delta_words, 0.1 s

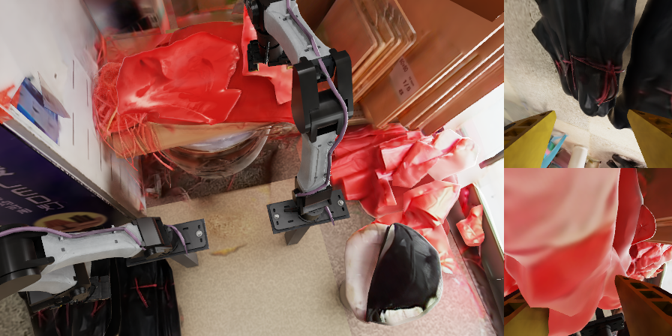R 60 743 598, 12 98 18, 99 -13 5, 71. L -483 1039 31, -33 94 -12, 91 35 21, 94. Camera 1313, 0 93 38, 100 0 0

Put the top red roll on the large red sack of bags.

R right 7 down 13 near 14 tipnear 5 cw 1 tipright 1 close 39 L left 4 down 8 away 13 tipaway 1 cw 1 tipleft 4
